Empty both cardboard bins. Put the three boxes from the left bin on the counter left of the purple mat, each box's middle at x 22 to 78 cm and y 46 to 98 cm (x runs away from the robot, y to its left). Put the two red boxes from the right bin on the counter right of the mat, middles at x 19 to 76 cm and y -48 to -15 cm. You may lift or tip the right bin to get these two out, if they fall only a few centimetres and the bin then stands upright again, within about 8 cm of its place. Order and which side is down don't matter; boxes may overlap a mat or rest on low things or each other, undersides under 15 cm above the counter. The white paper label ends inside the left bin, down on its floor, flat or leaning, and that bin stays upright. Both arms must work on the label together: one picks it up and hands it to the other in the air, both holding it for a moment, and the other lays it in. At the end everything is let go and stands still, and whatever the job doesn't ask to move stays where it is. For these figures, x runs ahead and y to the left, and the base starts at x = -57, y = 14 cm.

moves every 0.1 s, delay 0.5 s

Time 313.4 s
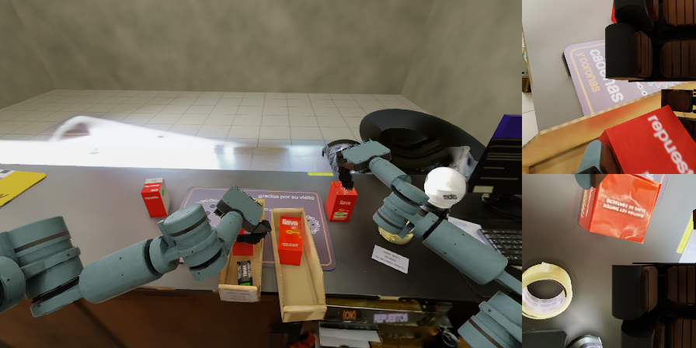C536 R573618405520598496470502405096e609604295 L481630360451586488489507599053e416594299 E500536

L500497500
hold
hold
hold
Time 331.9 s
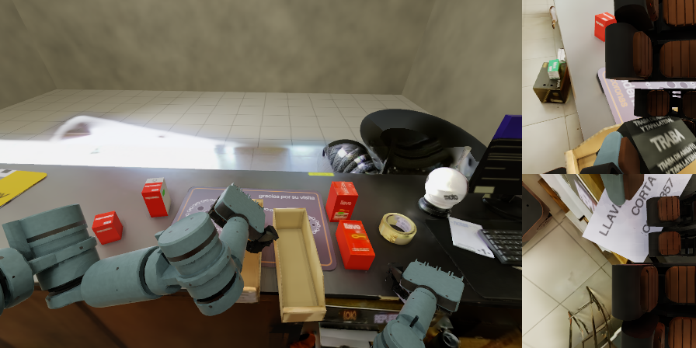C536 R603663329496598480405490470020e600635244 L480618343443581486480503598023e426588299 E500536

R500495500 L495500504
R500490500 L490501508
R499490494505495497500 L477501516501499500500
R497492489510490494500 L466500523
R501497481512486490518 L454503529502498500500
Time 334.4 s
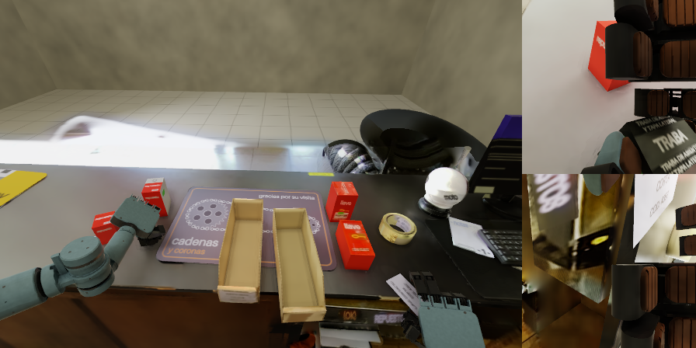C536 R607666328529579554457561433071e627627238 L399651374443582492467486593023e363600285 E500536

R500495501500499500495 L500501500500499500540
R500490501499499500495 L501500500500499500540
R500485501499500500485 L501495499500500500537
R500481501500500501488 L500490499500500500522
R501481504500500501485 L500478499500500500510
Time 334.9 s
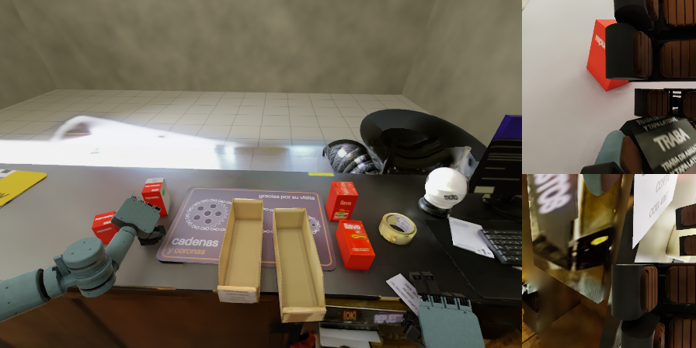C536 R607666328529579554457561433072e628627238 L399652375443582492467486593022e363600285 E500536

R502482507500500500487 L500468499
R501489507500500500475 L499463500
R501496507500500500479 L499462501
R500500506500500500477 L499472501
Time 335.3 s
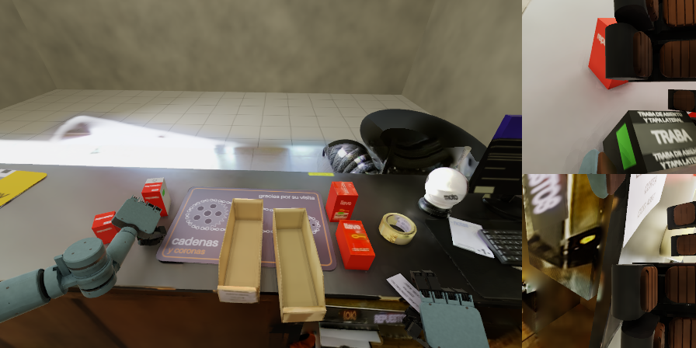C536 R607662329528580553458560432056e631625237 L400652374443582491466487593072e363600285 E500536

R500501505501500500483 L500482501
R500500503 L500492501
R500498501 Le500506497
R500492500499499501500 Le500508496
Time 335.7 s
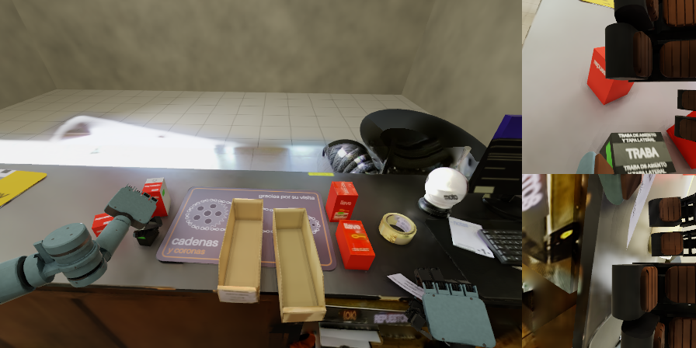C536 R607656331528580553458560432020e635622237 L400639373443582491467487593076e360594287 E500536

R500487500498498503500
R500475501495494508500
R500466501492491511500
R501465503491489514500
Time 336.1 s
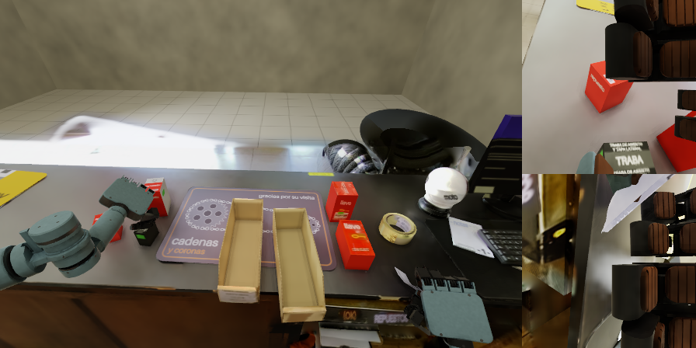C536 R607656333528580554458560432001e636622238 L400632374443582491467487593076e359590288 E500536

R499469504489487517500
R499470504488486517500
R500470504489486516500
R501477504492490512500
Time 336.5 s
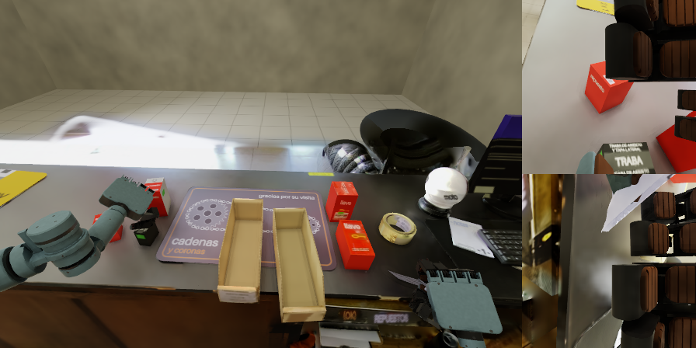C536 R607648333517585550457553426001e643616237 L400633374444582491467487593076e359592287 E500536

R502483504494493508500
R501492502497496504500 Le500505497
R502498500 Le500505497
hold
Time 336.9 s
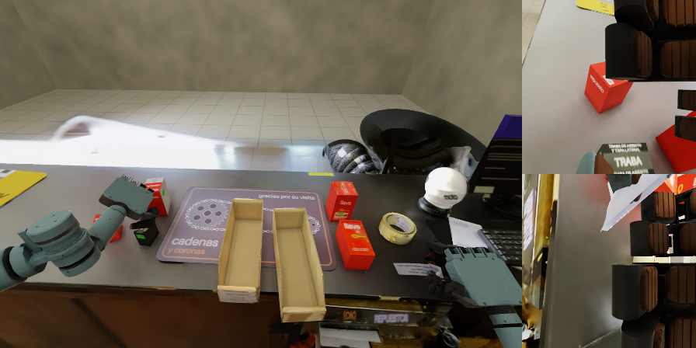C536 R605636335485593535463527411001e657599235 L400632374444582491466487593076e359592287 E500536

hold
hold
hold
hold
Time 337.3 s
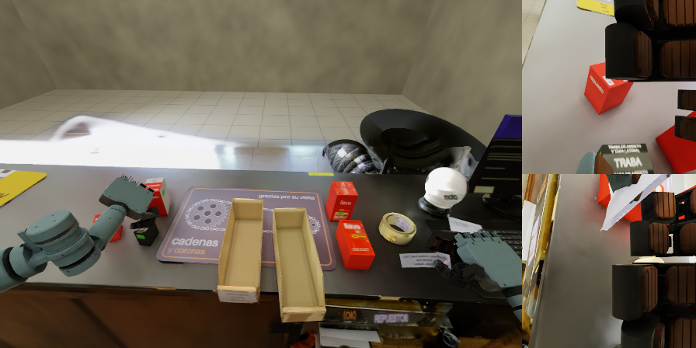C536 R606630336472592526469517407001e662588235 L400632374444582491466487593076e359593287 E500536

hold
hold
hold
hold
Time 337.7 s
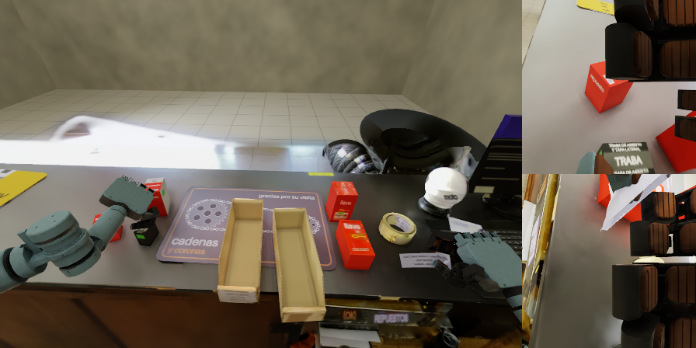C536 R606630336472592526469517407001e662588235 L400632374444582491466487593076e359593287 E500536

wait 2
R495496502 L506498498501501496500
R489493503499499502500 L511496496501501493500
R476485505498498505500 L524491493500502486500
R466479507498497506500 L537487490500503479500
R456475509498496509500 L546483488501504474494
R450473511498496509500 L551482486501505471494
R445476512498496509500 L552482485501505470494
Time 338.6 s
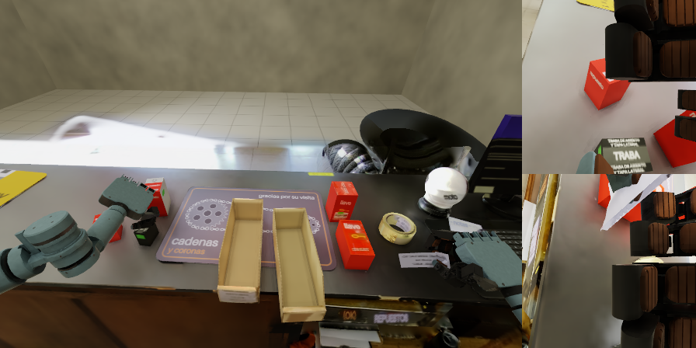C536 R604629336472593526469517406001e661589236 L402632373447584492467487593076e359593286 E500536

R441480512498496510500 L553482485501505470500
R438487513498496510500 L553482485502506470500
R437491513498496509500 L553482485502505470500
R437494513498496508500 L553483484501505470493
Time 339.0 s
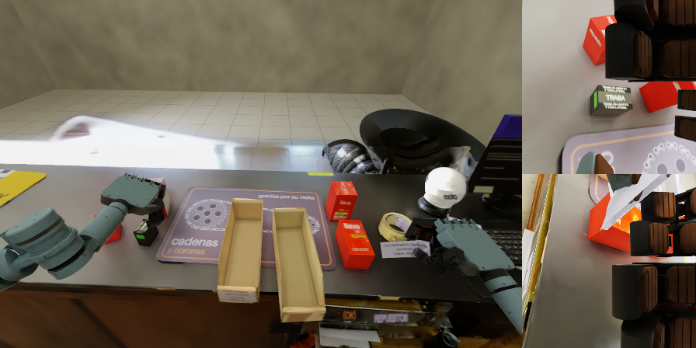C536 R590621339463591521472510405001e658596240 L419626369478597495468497595074e359595286 E500536

R437494513498496508500 L554483484500506470493
R437494513498496508500 L553484485500505471500
R437495513498496508500 L554483485501505470500
R438495513498496507500 L549486485501505473494
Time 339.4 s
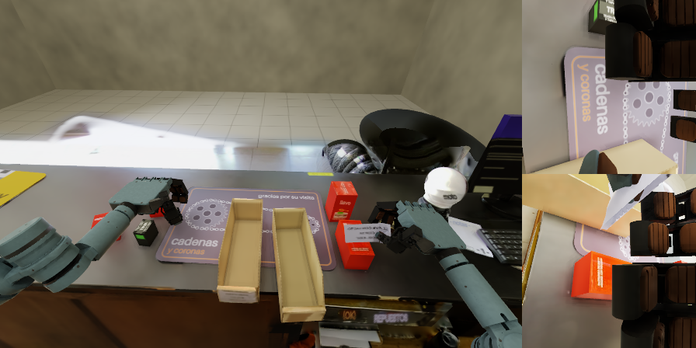C536 R565614345452586516476504403001e645612251 L442618363525597498477508597069e363602284 E500536

R438495512498496507500 L543489487500504477494
R446495511498497506500 L530492491500503484500
R453496510498497505500 L518496494499501490500
R468497507499498504500 L507499498499500496500
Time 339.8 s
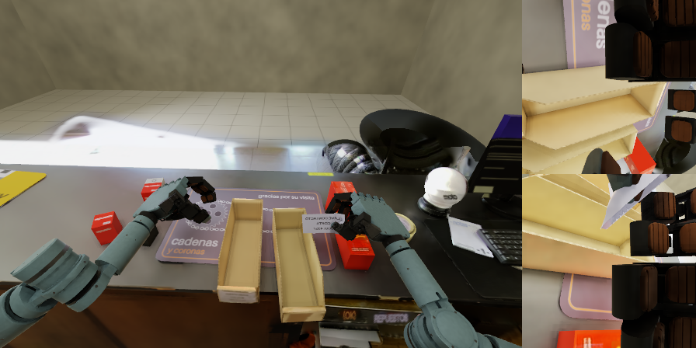C536 R539613351442581510480498402001e625622265 L465609357565576496490514599060e374615279 E500536

R481497504 L502500499
R491499501
R497499500
hold
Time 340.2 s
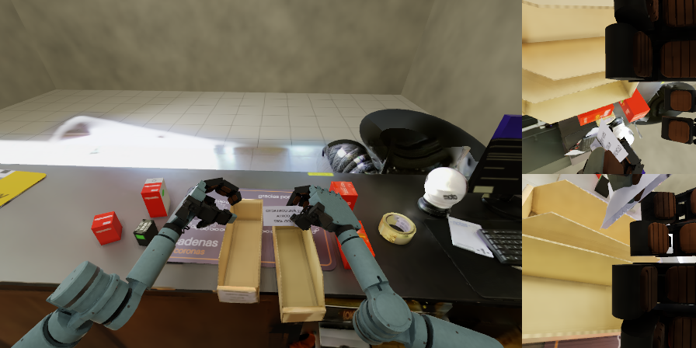C536 R516612356434575504486493401001e606623275 L481605352585553492500514599055e388625271 E500536

hold
L505502500
L509503501500501499500
L517505501499502499494
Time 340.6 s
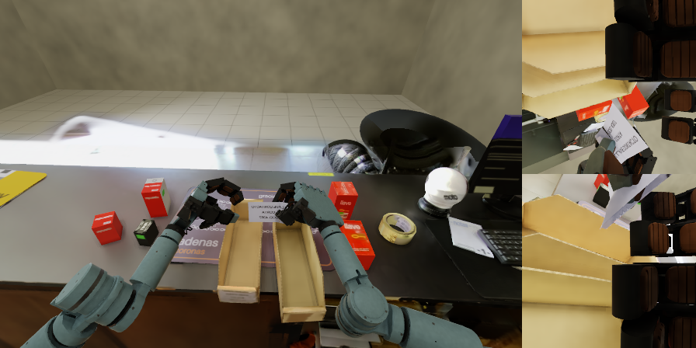C536 R508611357432573503487492401001e599622278 L482605352586551492500515599055e391626270 E500536

L523508501499501500494
L525508501499501499500
L525508501498502499500
L519506500499502500496
L513503500500501500495
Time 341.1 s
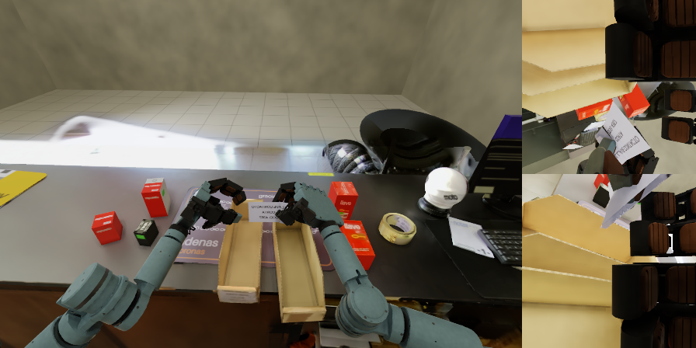C536 R508611357432573503487492401001e599622278 L485605352586551491501515599053e393626270 E500536

L507502504500500499474
L503502508500500500477
L501502509500500500479
L500501510500500500483
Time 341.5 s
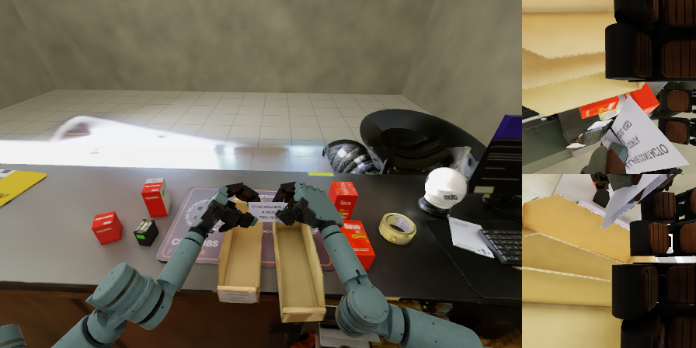C536 R508611357432573503487492401001e599622278 L494609353586550489503517599048e402627269 E500536

L500501506
hold
hold
hold
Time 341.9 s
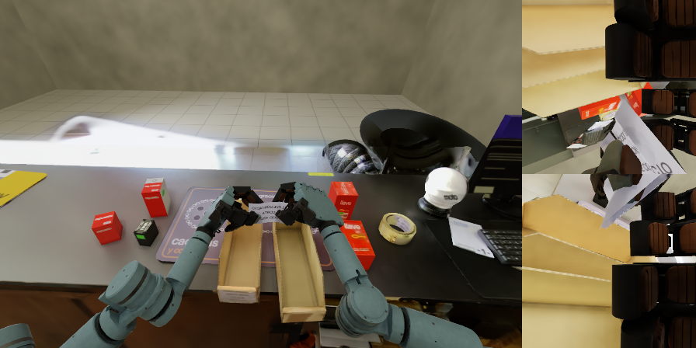C536 R508611357432573503487492401001e599622278 L497611355586550488504517598010e405627270 E500536

hold
hold
hold
hold
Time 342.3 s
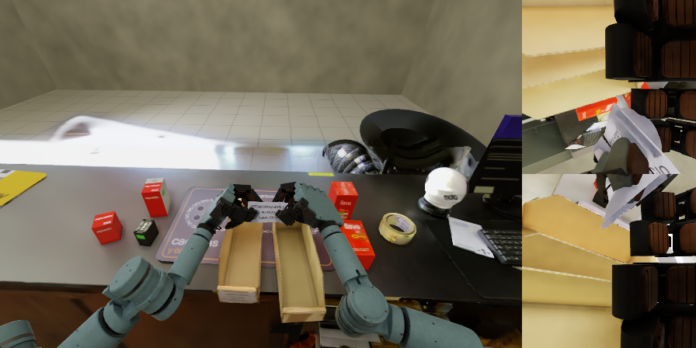C536 R508611357432573503487492401001e599622278 L497611357586550488504517599004e405626271 E500536

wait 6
R501500500500500500540
R501500500500500501540
R506497500500500500524
R512495500
R523491499 L497501498500500506500
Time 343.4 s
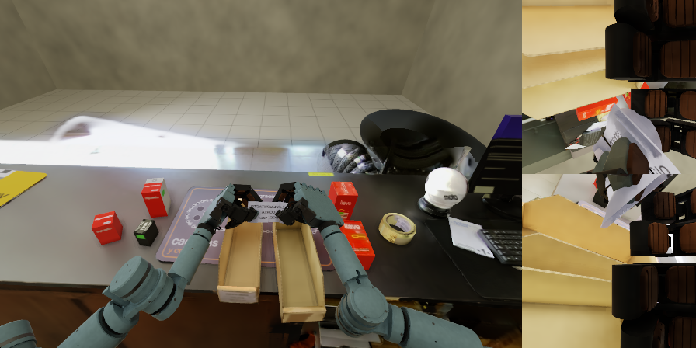C536 R508611357432573503487492401001e599622278 L497611357586550488504517599004e405626271 E500536

R532490498499499499500 L495501496500500513500
R539494496499498495500 L493499494500501522500
R543497495499498492500 L491499492501501529500
R544499495499498491500 L491497492502502530500
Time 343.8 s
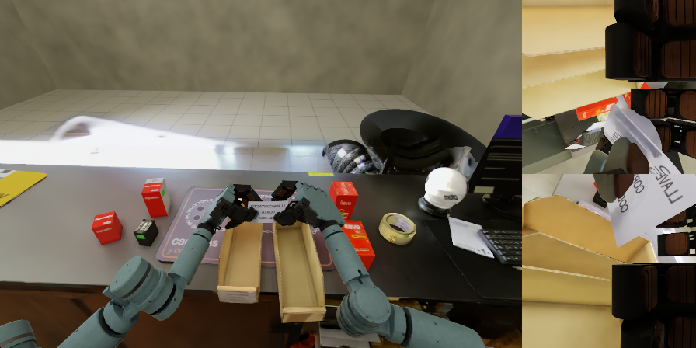C536 R510610357432574503487492401036e601622277 L497611357586550488504517599004e404626272 E500536

R542499495499498491500 L491498492501502530500
R531500496499498493500 L491497492501501529500
R520499498499499496500 L493497491501501529500
R509499499 L493498491501501530500
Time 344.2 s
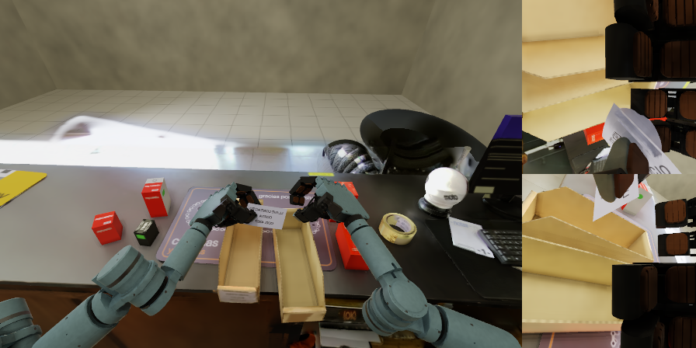C536 R523607356437577501489492401037e613621276 L495612355569571488499518598004e401621280 E500536

R503499500 L493498491501501530500
L493498491501501530500
L493499491501501530500
L493506491500501529500
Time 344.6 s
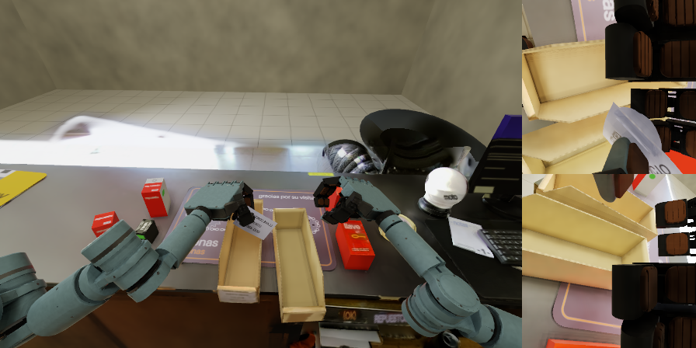C536 R538607354446584498491492401037e626617273 L489613351529595488493515599004e401608292 E500536

L493512490499501528500
L495527491498501518500
L498540493497501508500
L497549494496500503500
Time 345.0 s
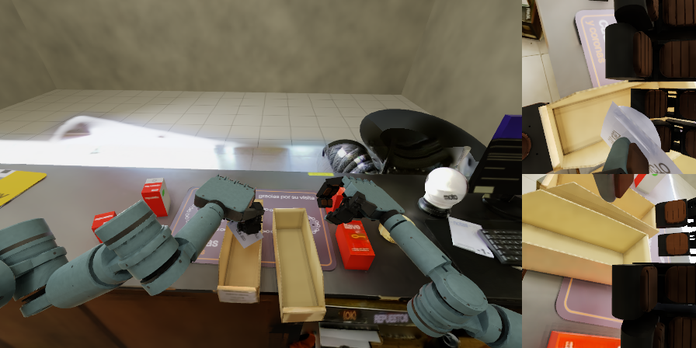C536 R540607354447585497491491401037e628616273 L485613348482598488488510599004e412596299 E500536

L498551495495500500500
L497545501493500500500
L497538507491500499500
L497524510492500499500
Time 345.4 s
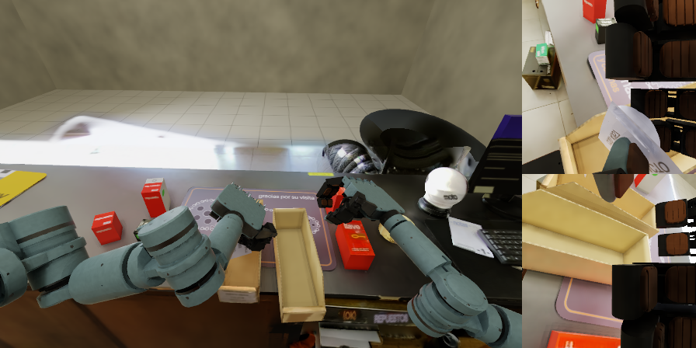C536 R540607354447585497491491401037e628616273 L483621344451586487487508599004e420591299 E500536

L497512510493499500500
L499504507496499500500e500492505
L500501502e500494504
hold
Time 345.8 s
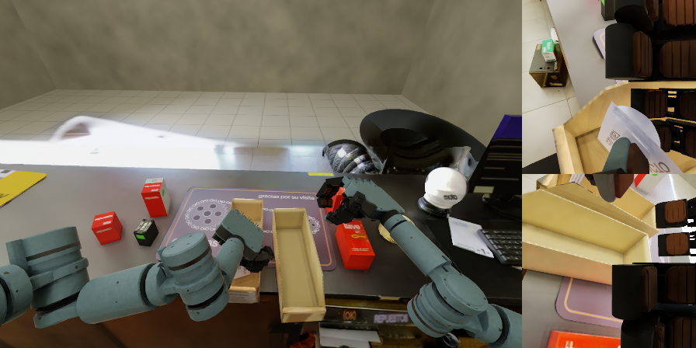C536 R540607354447585497491491401037e628616273 L482641343451585480487516598004e418599296 E500536

hold
hold
L500500502500500500540
L500500503500500500540
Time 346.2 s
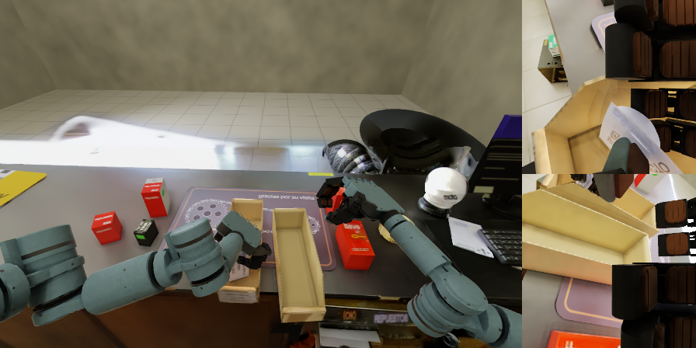C536 R540607354447585497491491401037e628616273 L481646347452583472486525596004e417599297 E500536

L500500508500500500528
L500499512500500500507
L501499517
L501499522
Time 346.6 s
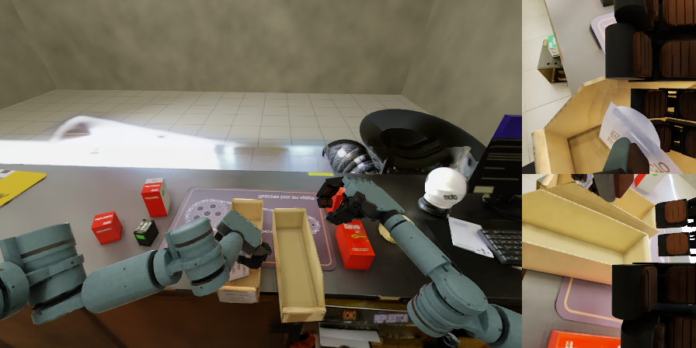C536 R540607354447585497491491401037e628616273 L481646347452583472487525596009e417598297 E500536

L501494523501500499500
L500490521502500498500
L499474513507499496500
L499460505511498493500
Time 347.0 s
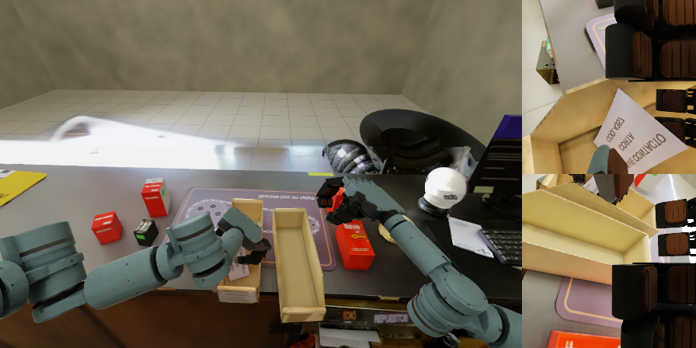C536 R540607354447585497491491401037e628616273 L481646351451583472487525596041e417597298 E500536

L493455501512499492500
L485456499511499493500
L471464495510499494500
L460471492509499494500e458509499
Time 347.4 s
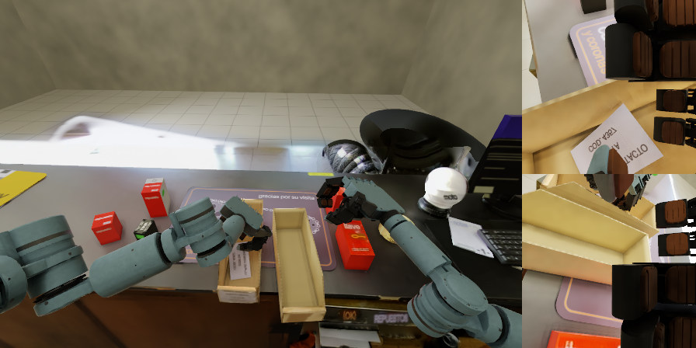C536 R540607354447585497491491401037e628616273 L482642359454585475487522597041e417594299 E500536

L458478492507499496500e459512495
L462484491505499496500
L474489494504499497500
L483493497503499499500
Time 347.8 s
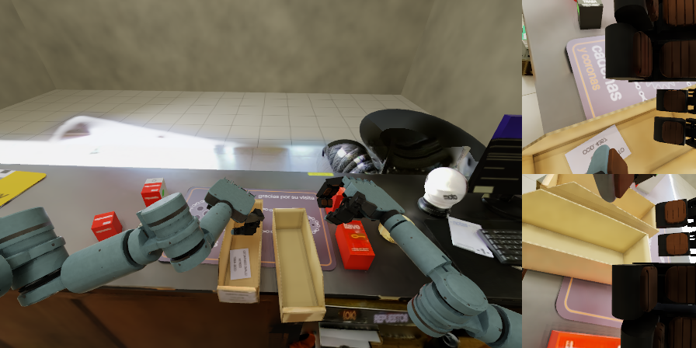C536 R540607354447585497491491401037e628616273 L478624359464592488487508599041e408593301 E500536

L493497499
L498499500e498506497
Le500506497
hold
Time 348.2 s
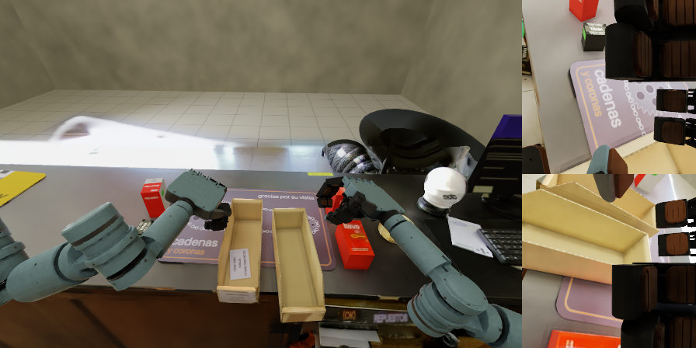C536 R540607354447585497491491401037e628616273 L462614356470595498486498599041e393595300 E500536

hold
hold
hold
hold
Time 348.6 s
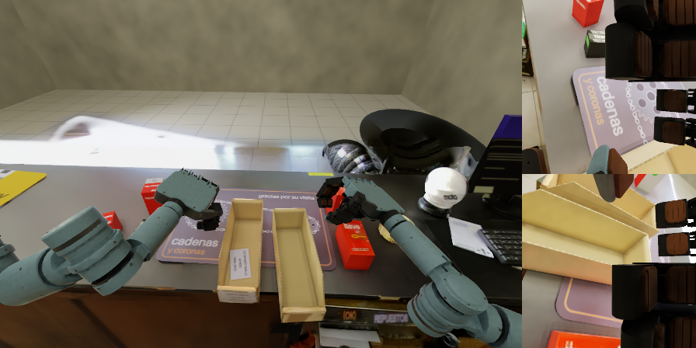C536 R540607354447585497491491401037e628616273 L459613355470595499485497599041e390596300 E500536

hold
hold
hold
hold
